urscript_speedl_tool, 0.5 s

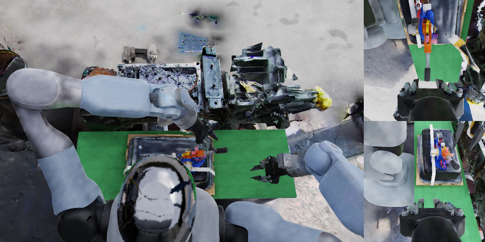R 273 1016 212, -45 89 4, 3 -4 100, 26. L 136 966 309, 56 80 -19, 12 15 98, 45. Camera 1726, 1 92 38, 100 -1 0

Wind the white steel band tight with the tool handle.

speedl(in_tool([0.000, 0.000, 0.000, 0.00, 0.00, 0.00]), a=5) # right
rq_move(191) # right
speedl(in_tool([0.059, 0.001, -0.112, 0.00, 0.00, 0.00]), a=5) # left
rq_move(145) # left
